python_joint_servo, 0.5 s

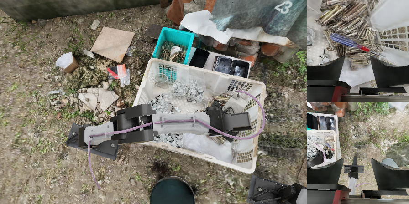R joints -11 85 111 -87 -6 -9, 276 -411 635, 49 1 -87, 0 -100 -1, 87. L joints -70 139 105 -36 -12 -47, 192 -112 295, 32 -24 -91, -37 -92 12, 82. Camera 53 6 1196, 18 19 -97, 27 -95 -13
right.servo_j([-0.195, 1.485, 1.929, -1.517, -0.104, -0.157])
right.gripper.move(0.087)
left.servo_j([-1.215, 2.420, 1.841, -0.634, -0.216, -0.817])
left.gripper.move(0.082)

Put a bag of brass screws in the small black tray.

left.servo_j([-1.223, 2.432, 1.809, -0.601, -0.242, -0.834])
left.gripper.move(0.083)
